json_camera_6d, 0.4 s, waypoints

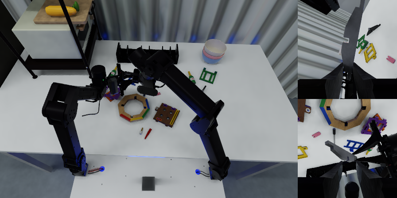R -32 -86 797, -22 11 97, -96 -17 -20, 24. L -71 -108 888, 95 -18 24, 3 85 52, 17. Camera 853, 1 -56 -83
{"right": {"position": [-0.032, -0.086, 0.797], "rotation": [-0.147, 0.979, -0.141, -0.965, -0.173, -0.198], "gripper": 0.024}, "left": {"position": [-0.071, -0.108, 0.888], "rotation": [0.299, 0.487, -0.820, 0.031, 0.854, 0.519], "gripper": 0.017}}

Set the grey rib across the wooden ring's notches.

{"right": {"position": [-0.045, -0.072, 0.789], "rotation": [0.342, 0.937, -0.068, -0.917, 0.317, -0.243], "gripper": 0.023}, "left": {"position": [-0.078, -0.081, 0.848], "rotation": [0.136, 0.802, -0.582, -0.022, 0.590, 0.807], "gripper": 0.000}}
